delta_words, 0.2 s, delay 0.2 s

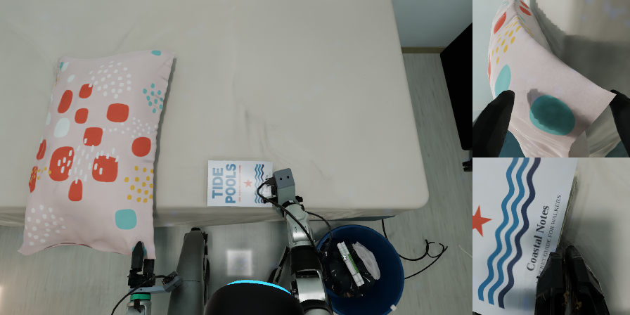R 113 905 184, -24 71 66, 96 9 26, 0. L -261 871 -3, -8 25 96, 6 97 -25, 78. Camera 915, 0 96 30, 100 0 0

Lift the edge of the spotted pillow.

R left 21 down 3 near 4 tipnear 1 ccw 1 L up 1 away 6 tipleft 1
